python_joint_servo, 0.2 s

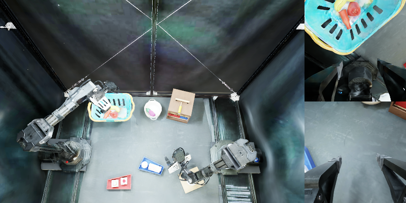R joints 29 14 45 -77 64 146, 14 -115 63, 73 48 -48, 55 -84 -2, 61. L joints 47 -11 9 0 94 -3, 210 284 254, -2 2 -100, -66 -75 0, 62. Camera -222 7 1252, 43 -1 -90, 1 -100 2
right.servo_j([0.506, 0.242, 0.778, -1.342, 1.112, 2.553])
right.gripper.move(0.061)
left.servo_j([0.828, -0.199, 0.152, 0.007, 1.639, -0.046])
left.gripper.move(0.062)

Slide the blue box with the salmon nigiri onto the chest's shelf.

right.servo_j([0.628, 0.223, 0.825, -1.505, 1.027, 2.552])
right.gripper.move(0.062)
